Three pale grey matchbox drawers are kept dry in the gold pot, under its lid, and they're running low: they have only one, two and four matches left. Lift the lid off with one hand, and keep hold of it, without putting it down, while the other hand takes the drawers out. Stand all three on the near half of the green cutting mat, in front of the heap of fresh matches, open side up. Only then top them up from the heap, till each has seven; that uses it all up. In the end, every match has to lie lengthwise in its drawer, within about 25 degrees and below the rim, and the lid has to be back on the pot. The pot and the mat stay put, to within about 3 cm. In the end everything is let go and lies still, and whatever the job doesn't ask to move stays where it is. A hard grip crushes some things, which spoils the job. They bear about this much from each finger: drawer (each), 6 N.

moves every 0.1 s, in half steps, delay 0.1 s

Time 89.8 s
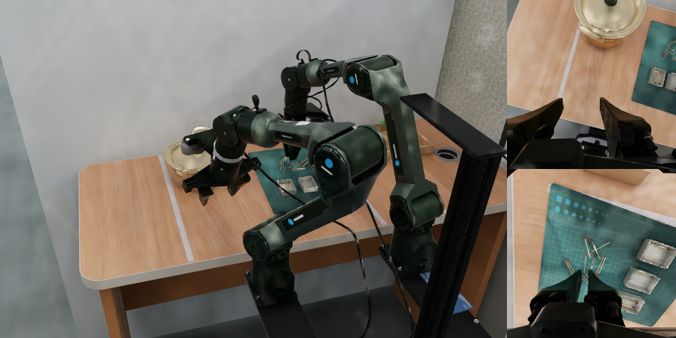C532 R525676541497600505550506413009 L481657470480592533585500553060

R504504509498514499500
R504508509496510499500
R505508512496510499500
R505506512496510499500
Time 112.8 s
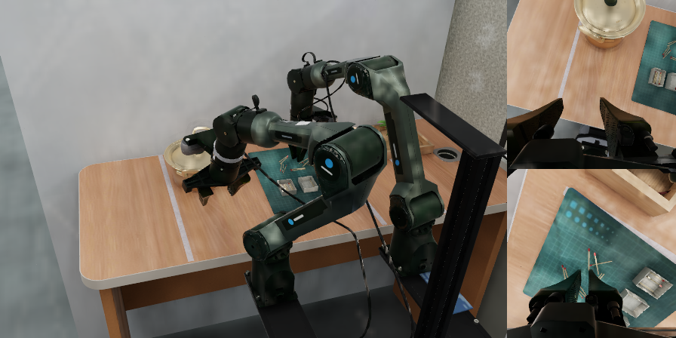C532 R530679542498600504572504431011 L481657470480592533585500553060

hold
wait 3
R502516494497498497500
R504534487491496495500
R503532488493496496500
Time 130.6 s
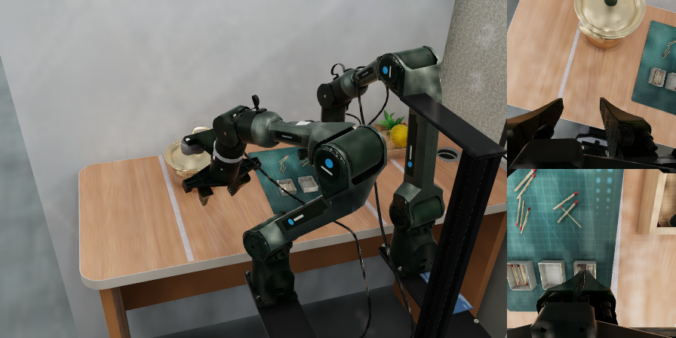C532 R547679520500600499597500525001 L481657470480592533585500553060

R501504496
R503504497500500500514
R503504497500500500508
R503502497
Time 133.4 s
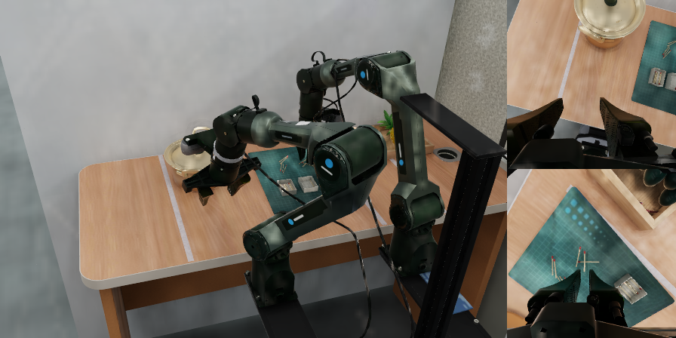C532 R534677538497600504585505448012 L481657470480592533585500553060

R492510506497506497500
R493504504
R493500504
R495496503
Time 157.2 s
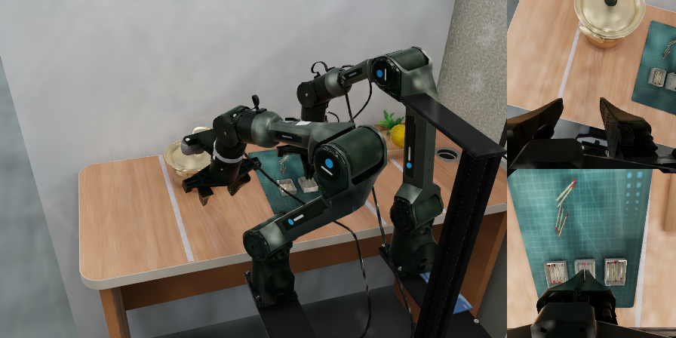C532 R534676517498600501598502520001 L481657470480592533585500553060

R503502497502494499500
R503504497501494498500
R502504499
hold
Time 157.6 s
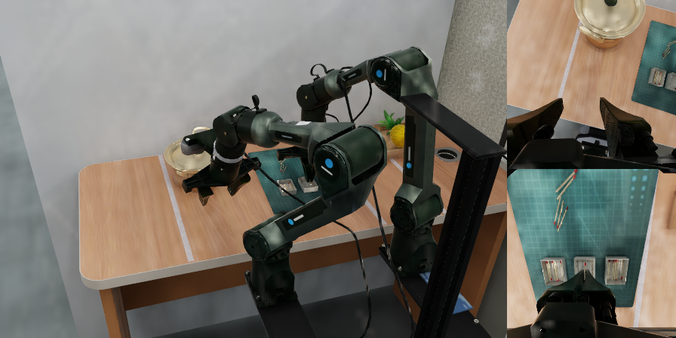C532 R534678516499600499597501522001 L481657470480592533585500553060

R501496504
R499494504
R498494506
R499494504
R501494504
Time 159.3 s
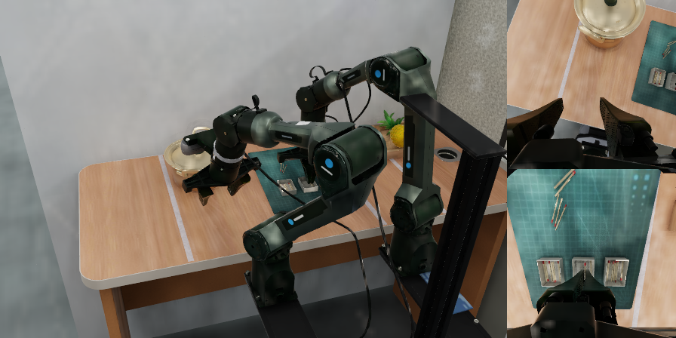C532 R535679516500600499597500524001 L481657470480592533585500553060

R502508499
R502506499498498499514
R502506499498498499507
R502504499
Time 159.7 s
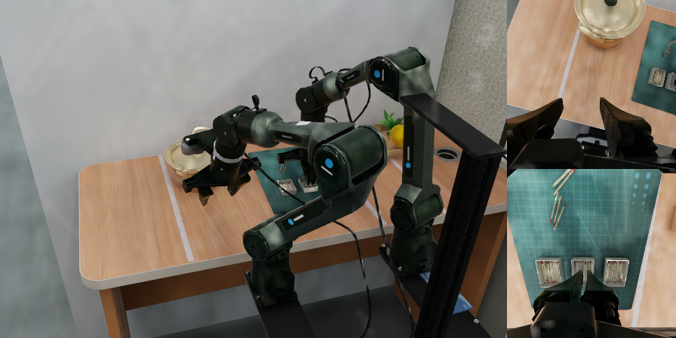C532 R535679516501600499597500525007 L481657470480592533585500553060

R502504499
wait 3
R500480500
R500460500
R495462511500514500500
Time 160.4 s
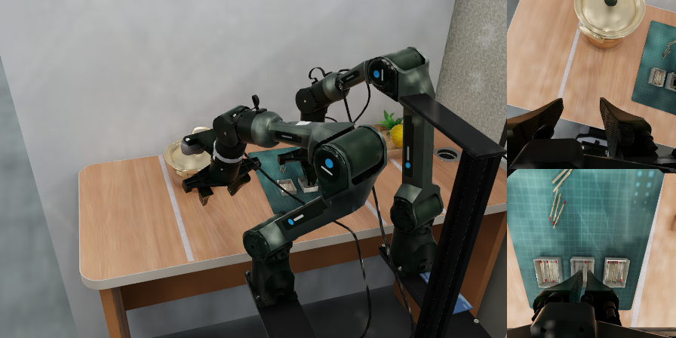C532 R535679515501600498597499526005 L481657470480592533585500553060

R486470525499528502500
R483482537501540504500
R481490542501548504500
R479492542501550504516
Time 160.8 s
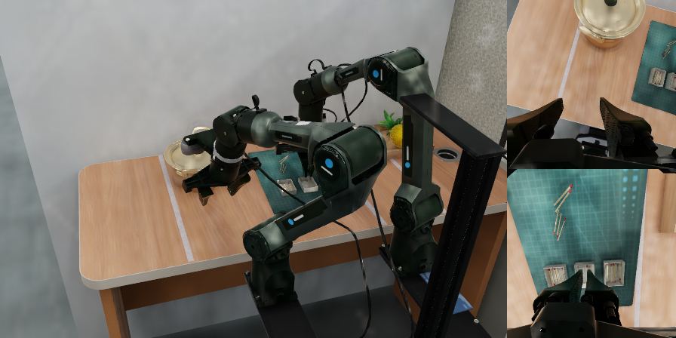C532 R533676520500600500599500513005 L481657470480592533585500553060

R479492544499552504516
R479492544499550504508
R479492542499550504500
R479492542501550504500
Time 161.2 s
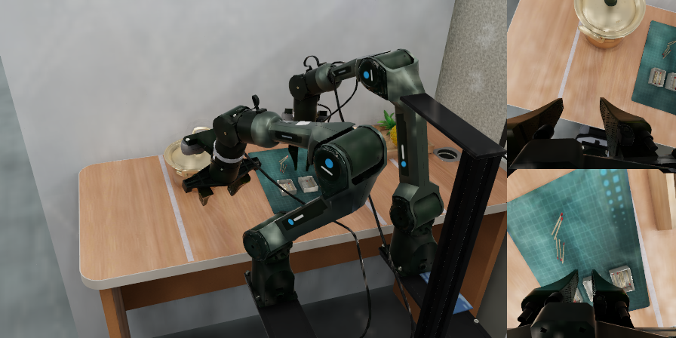C532 R530676527498600501599502487020 L481657470480592533585500553060

R479492542501552504500
R479490542501552504500
R479490542499552504500
R481490542499550504500
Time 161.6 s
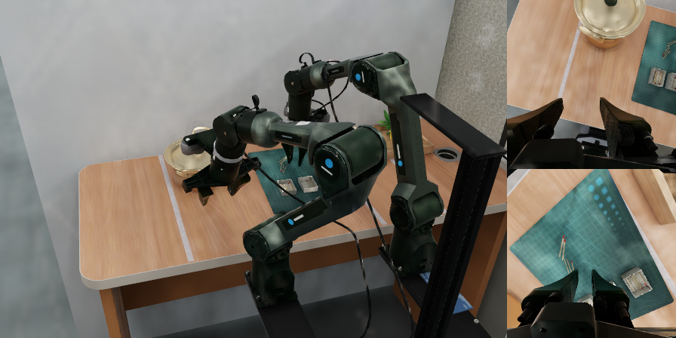C532 R527676535497600503592504461020 L481657470480592533585500553060

R481492542499550504500
R481490542499550504500
R483490539499548504500
R488490526499536504500
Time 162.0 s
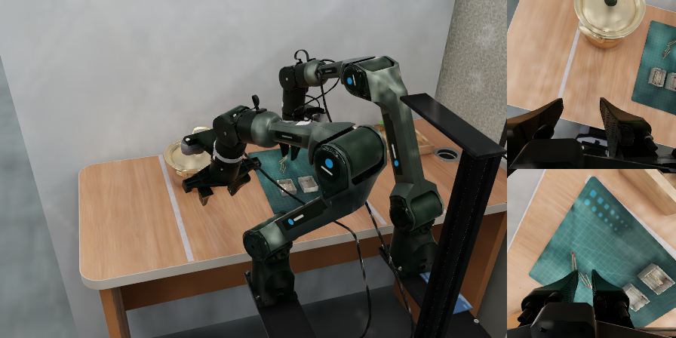C532 R523676542496600505579506438020 L481657470480592533585500553060

R489492522499534504500
R490492520499534502500
R491492516499530502500
R495496511498522501500
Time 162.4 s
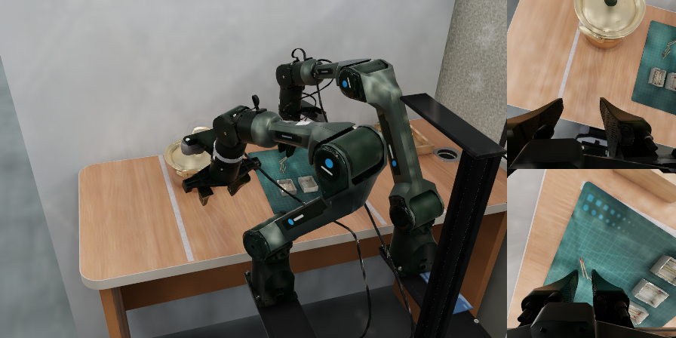C532 R521676546496600506566507425020 L481657470480592533585500553060

R498502508498514499500
R500506506496510499500
R500506506496508499500
R500504506496506499500
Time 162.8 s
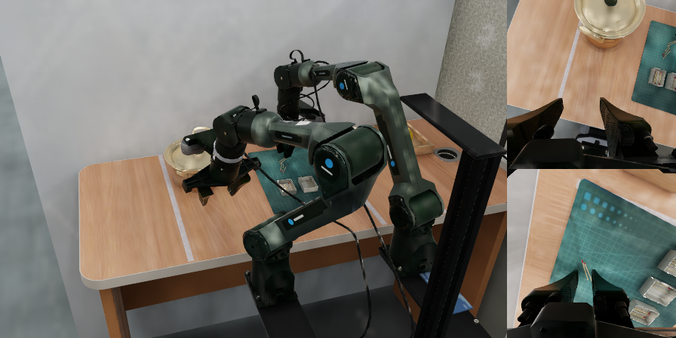C532 R521678547497600505561506421020 L481657470480592533585500553060

R499498504496506499500
R499492502
R500490500
R500490500
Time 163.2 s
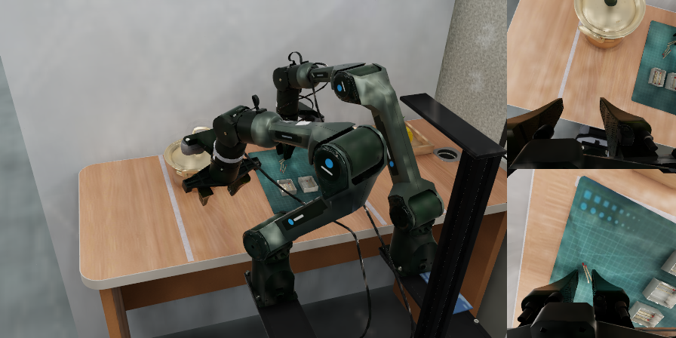C532 R521680548497600504560505420020 L481657470480592533585500553060

R500490500
R500490500
R500492500
R500494500
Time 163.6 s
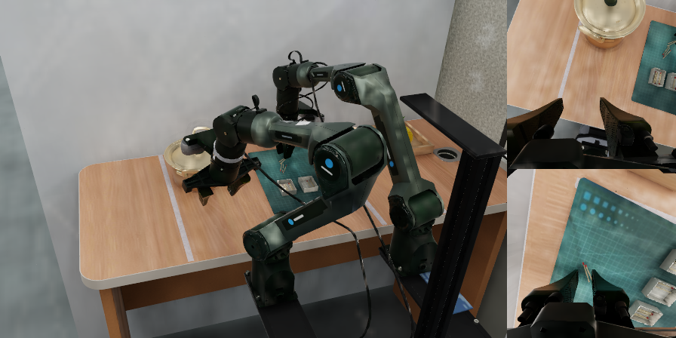C532 R521679548498600503559504420020 L481657470480592533585500553060

hold
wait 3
R501518496499498498500
R504536493495496496500
R504534493495496496500
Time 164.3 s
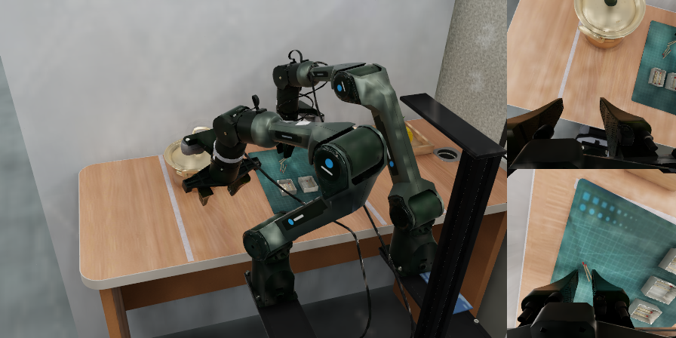C532 R521679548498600503559503419020 L481657470480592533585500553060

R504526495
R501516496
R501510498
R501510498500498500480
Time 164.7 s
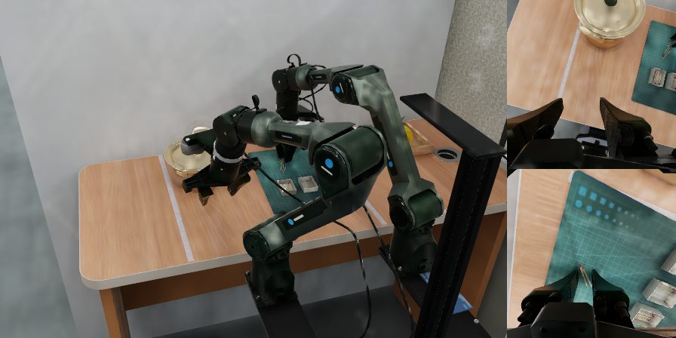C532 R521682547499600501559501419020 L481657470480592533585500553060

R501510498500498500480
R501510498500498500494
R501508498
R501508498
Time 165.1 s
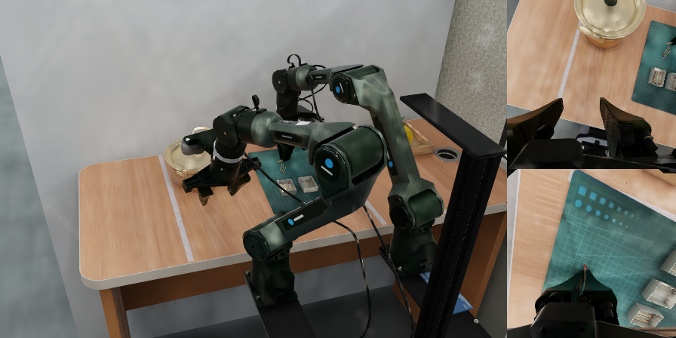C532 R521682547499600501559501419003 L481657470480592533585500553060

R501508498
R499488502504500501499
R496466505507500504499
R496456499509496505499
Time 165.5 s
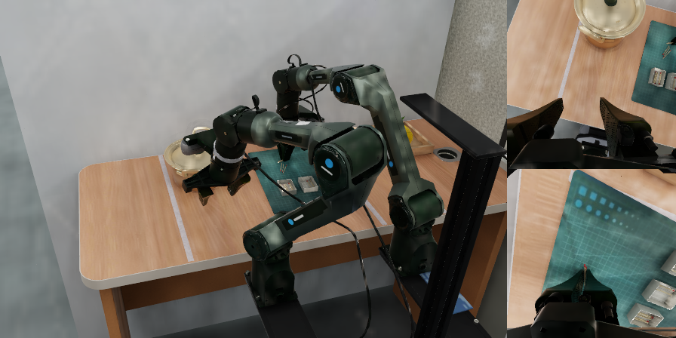C532 R521682547499600501559502420003 L481657470480592533585500553060

R498446493511492505499
R500452485511478505499
R502464480508464502499
R506476471506454500499
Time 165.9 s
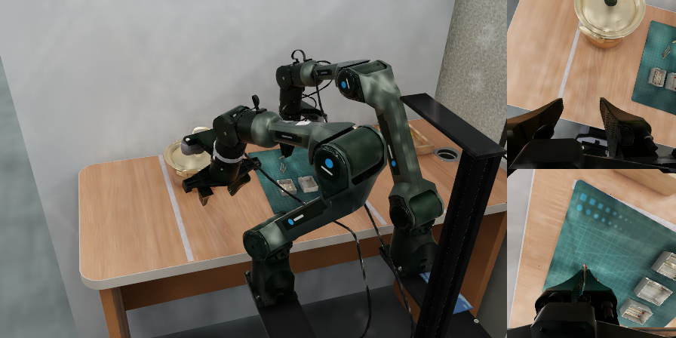C532 R523678545497600504564505424003 L481657470480592533585500553060

R508480465505452497499
R509480461507450498499
R509478461506450500499
R511478462506448500499
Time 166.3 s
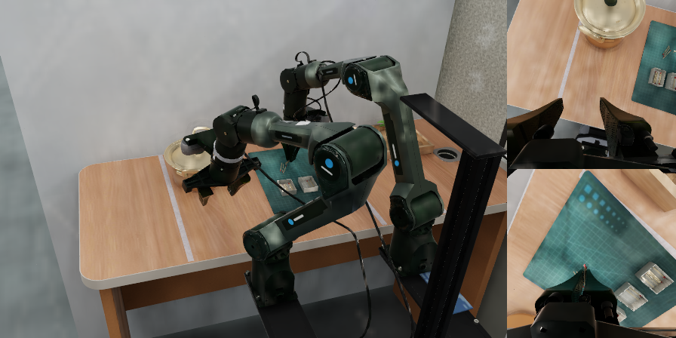C532 R525677539497600503582505443003 L481657470480592533585500553060

R511480464507450498499
R511480464507450498499
R511480464507450498499
R513480464507448498499
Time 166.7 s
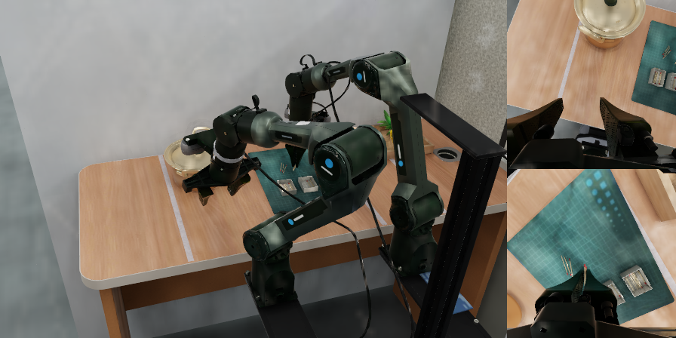C532 R528677531497600502594504468003 L481657470480592533585500553060

R513480464507448498499
R511482464507448498499
R511482464507450498499
R506482479506464500499
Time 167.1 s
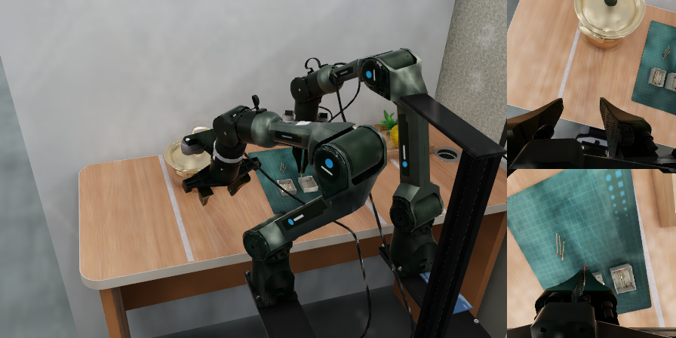C532 R531676524497600502600503495003 L481657470480592533585500553060

R505482483506464500499
R504482485506464500499
R501484488506470500499
R500490492504480499499
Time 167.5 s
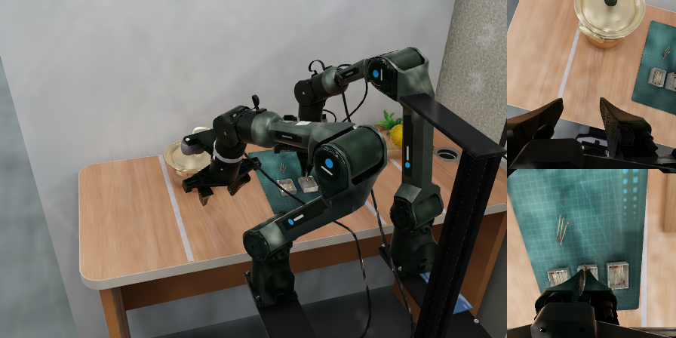C532 R532676519497600501599503514003 L481657470480592533585500553060

R499494496504488499499
R501496496502492499499
R501498496502494499499
R501498496501494498499
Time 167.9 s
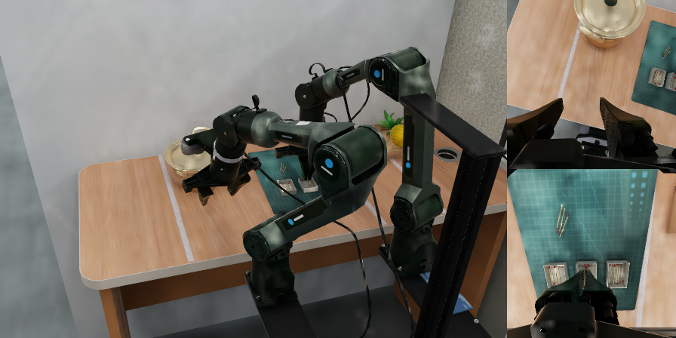C532 R533677517498600500598502521003 L481657470480592533585500553060

R501498498501494498499
R498494499502494499499
R498494501
R497492503
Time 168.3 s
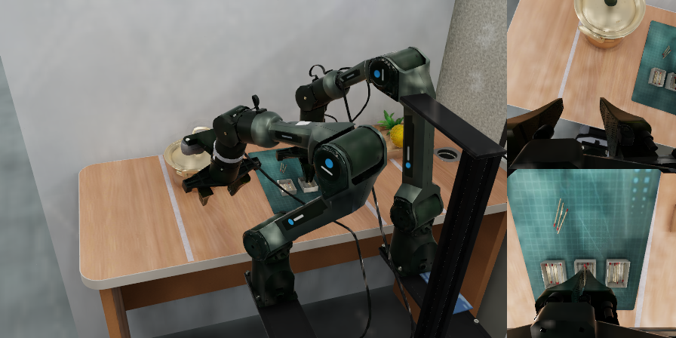C532 R534678516499600499597501522003 L481657470480592533585500553060

R496492505
R496492505
R496492505
R496492505
R497492503
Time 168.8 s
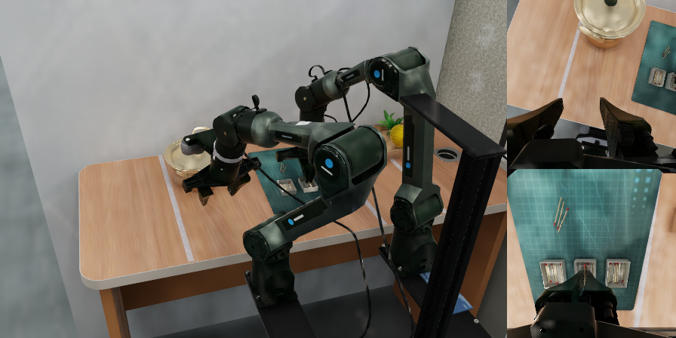C532 R534678516499600500597501523003 L481657470480592533585500553060

R497492503
R497492503
R497494503
R498494501
R500496500
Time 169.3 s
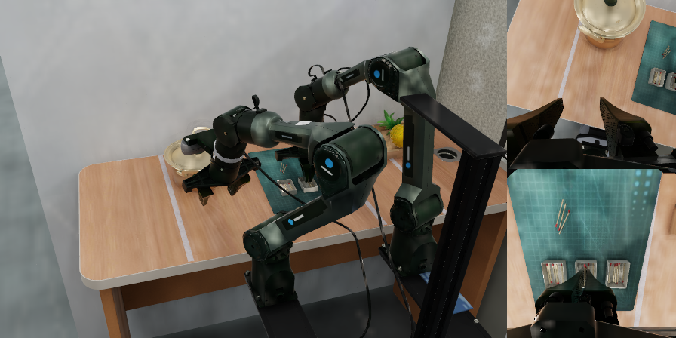C532 R533678517499600500597501524003 L481657470480592533585500553060

hold
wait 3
R504510499497500497499
R509518498495498494499
R507518498495498496499
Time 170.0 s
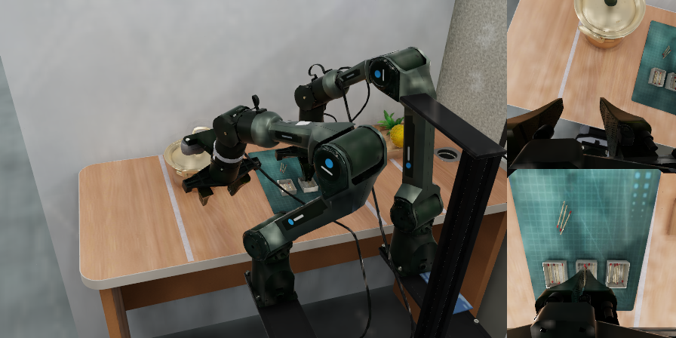C532 R533678517499600501597501524003 L481657470480592533585500553060

R505514497495498496499
R505510497
R505508497
R505508497497500497514
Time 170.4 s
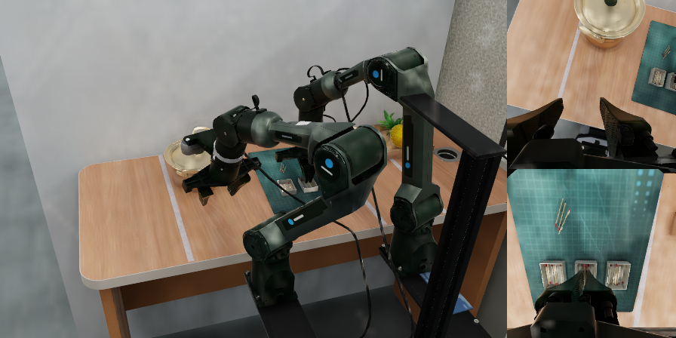C532 R534679517500600500597500525003 L481657470480592533585500553060

R505508497497500497507
R502508499
R502504499
hold
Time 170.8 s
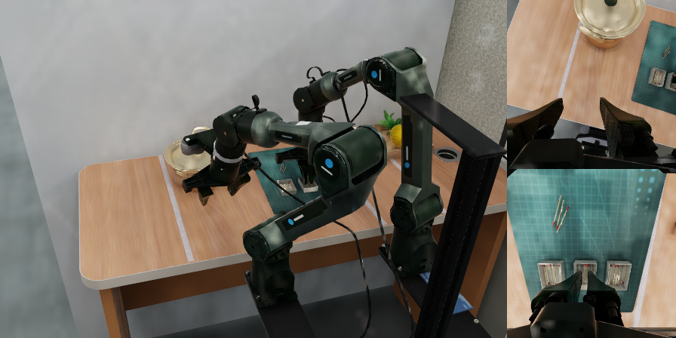C532 R534680517501600499597500525008 L481657470480592533585500553060

hold
hold
R502480501
R500460500
R493464508501514502500
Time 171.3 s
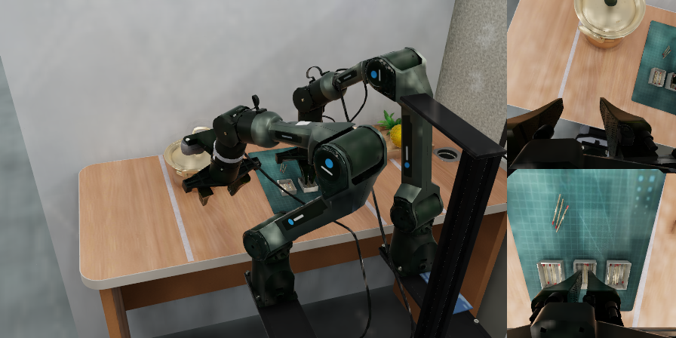C532 R534679516501600498597499525008 L481657470480592533585500553060

R486476519501526504500
R479488529503540505500
R474496532501548504500
R472500531501550504526
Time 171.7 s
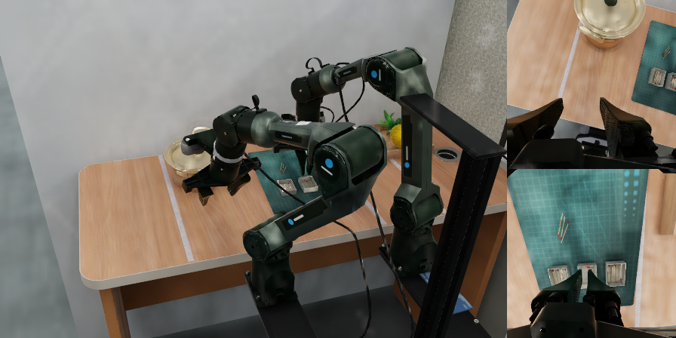C532 R532675520500600500599500513008 L481657470480592533585500553060

R472502531500550506526
R470500531500550506513
R470500531500552506500
R470498531500552506500
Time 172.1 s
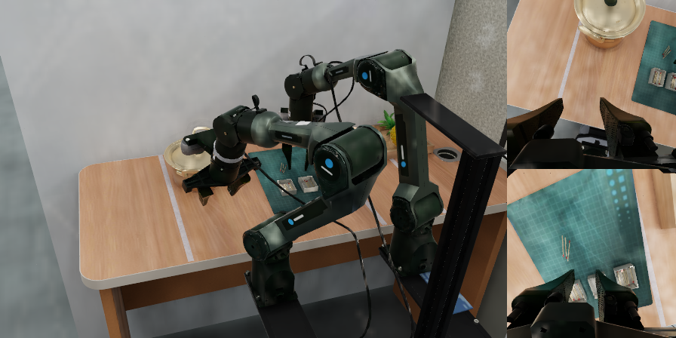C532 R527675527499600502599502487033 L481657470480592533585500553060

R472500531500552506500
R472498531500550506500
R473500530498548506500
R480500519499536504500
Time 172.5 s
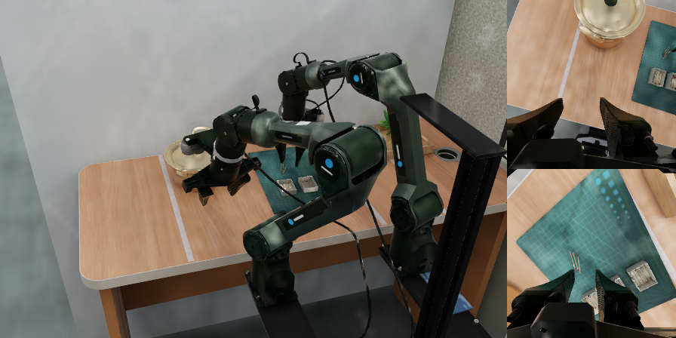C532 R523675533497600504592504461033 L481657470480592533585500553060

R483500516499534504500
R484500512499534504500
R486500511499532504500
R490504505498522501500
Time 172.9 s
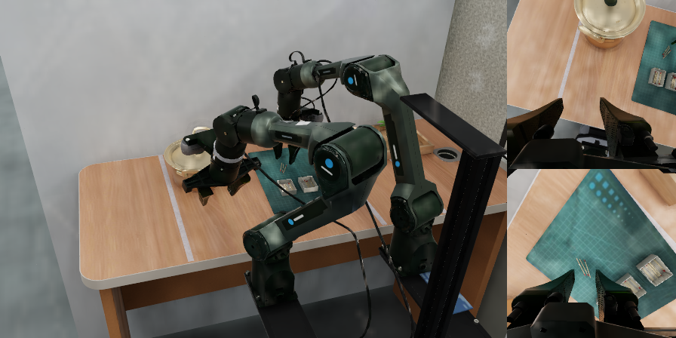C532 R520675536497600505584505445033 L481657470480592533585500553060

R493510504496514499500
R493514502496510499500
R493516502496508499500
R494514500496506499500
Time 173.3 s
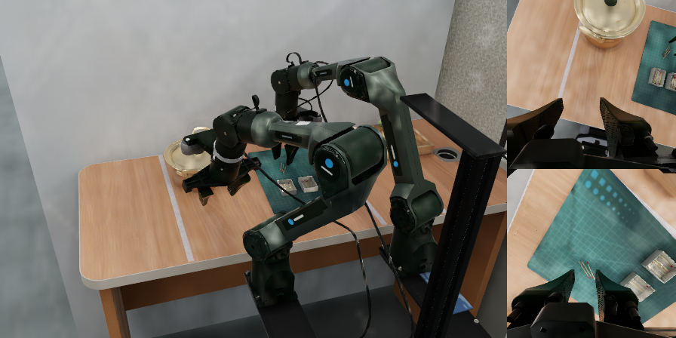C532 R519677537498600504579504439033 L481657470480592533585500553060

R496508499
R497502497
R497500497
R497498497
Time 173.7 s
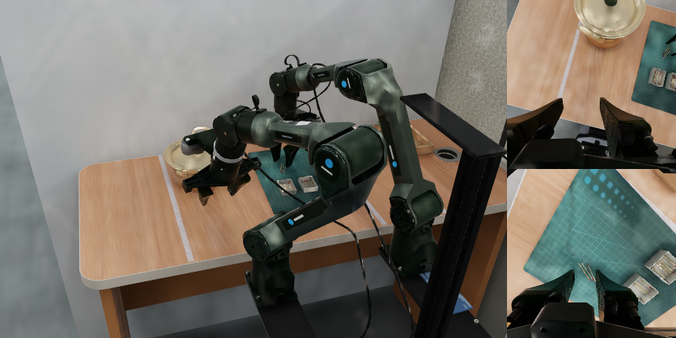C532 R519679537498600503579503438033 L481657470480592533585500553060

R497498497
R497500497
R497500497
hold
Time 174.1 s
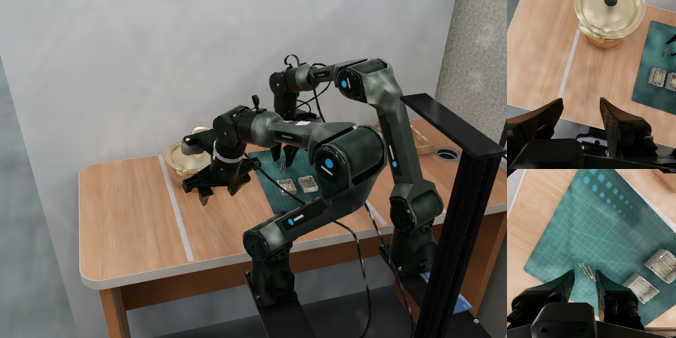C532 R519679537499600503578503438033 L481657470480592533585500553060

hold
R502518494496500499500
R505536491493498496500
R504534493493498496500
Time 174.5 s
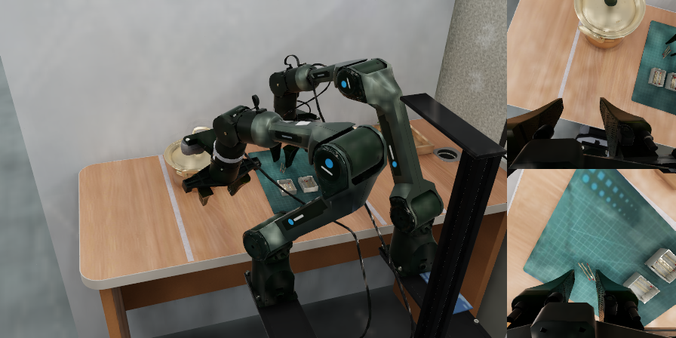C532 R519679537499600502578502437033 L481657470480592533585500553060

R504522495
R502510499
R502508499
R502508499500498500468
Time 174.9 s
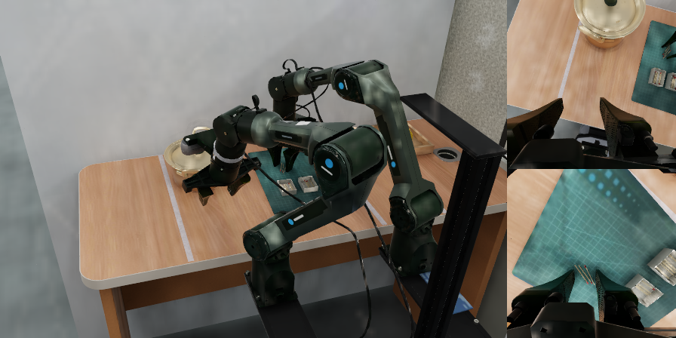C532 R519682536500600500578500437033 L481657470480592533585500553060

R502508499500498500468
R502508499500498500483
R503508497
R502508499
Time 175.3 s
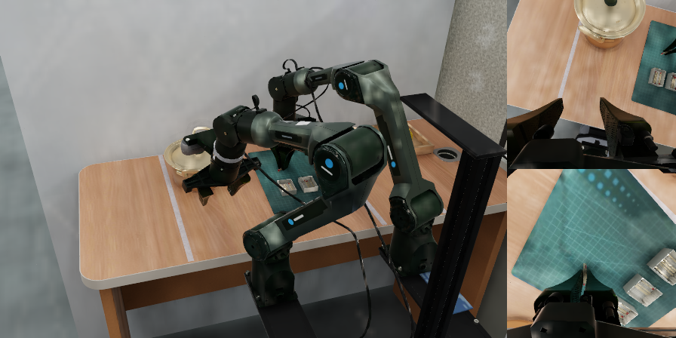C532 R520682536500600499578499437004 L481657470480592533585500553060

R502508499
R499488502503498503498
R496466505507500506498
R499456502510496507498
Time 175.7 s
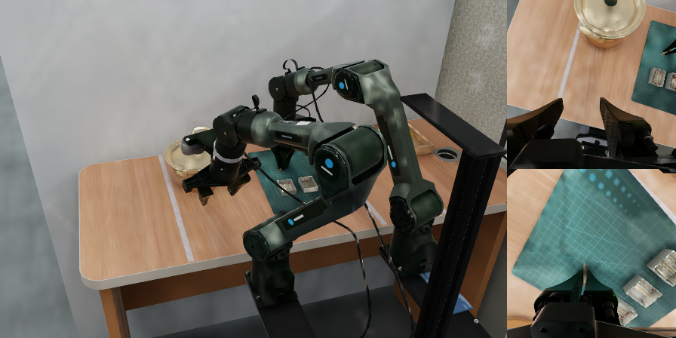C532 R520682536500600500579500438004 L481657470480592533585500553060

R502446499512492508498
R507454492511478505498
R511466484510464503498
R515478477506454500498
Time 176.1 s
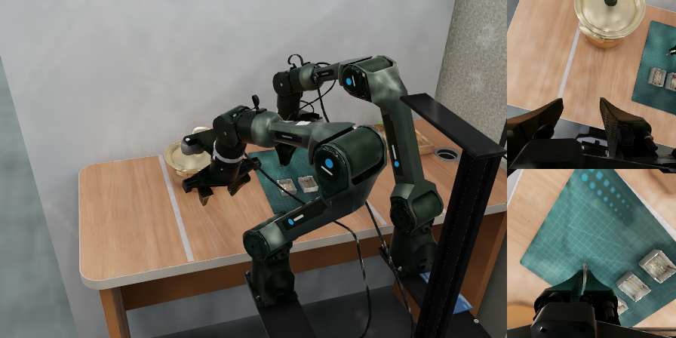C532 R521677534497600503583504444004 L481657470480592533585500553060

R519482472506452500498
R521480471506450500498
R523480471508450500498
R523480471508450500498
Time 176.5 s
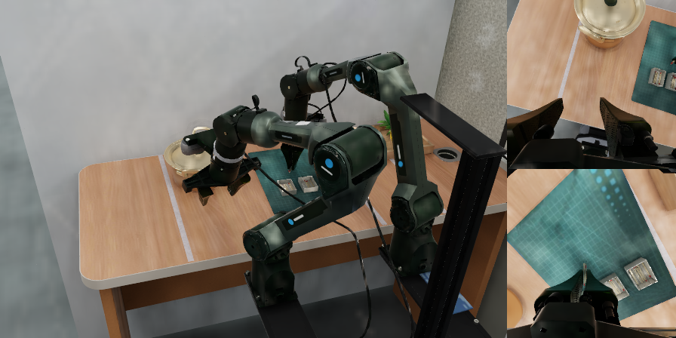C532 R525677528497600502594503467004 L481657470480592533585500553060

R521482471508450500498
R520482473509450498498
R520482473509450498498
R513482485508464500498
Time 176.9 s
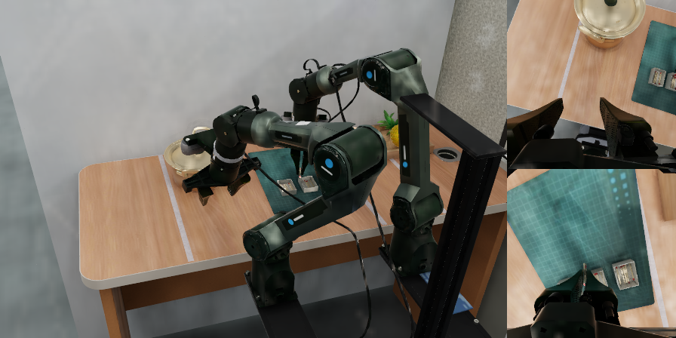C532 R530676522497600501600503494004 L481657470480592533585500553060

R512482489506464500498
R509482490508464500498
R509484492506470500498
R506490495504480499498
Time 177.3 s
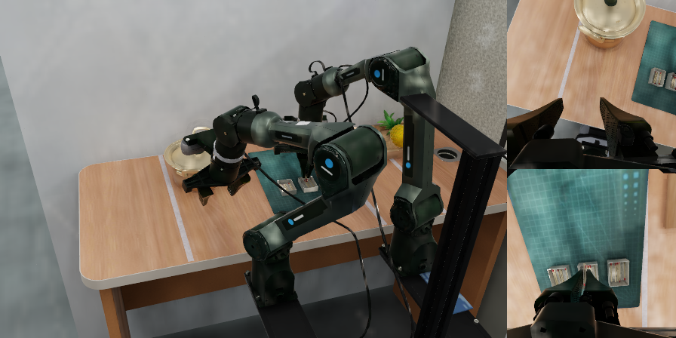C532 R533676518497600501599503514004 L481657470480592533585500553060

R502494499504488499498
R502496499502492499498
R502498499502492499498
R502500499502492499498
